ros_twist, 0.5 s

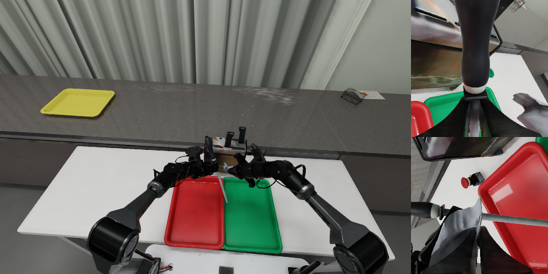R 314 -12 256, 38 65 -66, -45 -49 -74, 0. L 348 57 236, 59 -66 -47, -35 -73 58, 10. Camera -120 74 894, 69 3 -72, 6 -100 1

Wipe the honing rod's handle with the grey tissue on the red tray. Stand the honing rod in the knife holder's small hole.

right_twist: {linear: {x: -0.040, y: 0.014, z: -0.028}, angular: {x: -0.26, y: -0.04, z: 0.16}}
right_gripper: {position: 0.000}
left_twist: {linear: {x: 0.073, y: 0.037, z: 0.088}, angular: {x: 0.08, y: -0.30, z: -0.12}}
left_gripper: {position: 0.000}
